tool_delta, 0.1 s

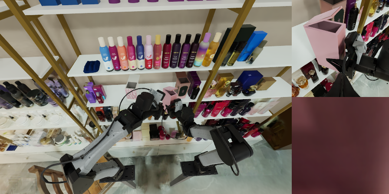R 165 674 516, -42 17 89, 90 1 43, 52. L 74 504 390, 61 45 66, 76 -8 -65, 0. Camera 735, -1 75 66, 100 2 0

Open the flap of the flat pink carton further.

R543496459512518497486 L519526522493511507500
